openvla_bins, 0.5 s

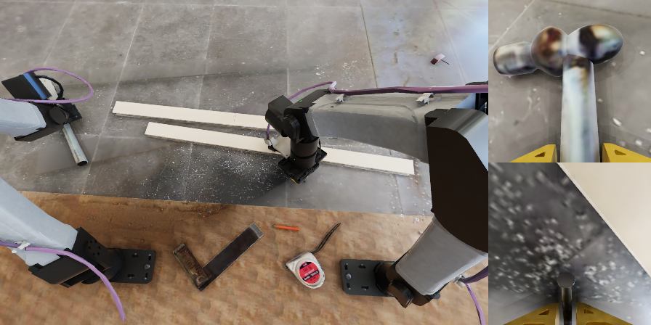R 150 34 587, 16 50 85, 76 -61 22, 6. L -572 -158 671, -57 -26 78, 79 -44 43, 21. Camera 577, -2 -36 -93

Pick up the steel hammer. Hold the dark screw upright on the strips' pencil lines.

113 102 93 170 79 127 0 142 117 98 139 144 131 0
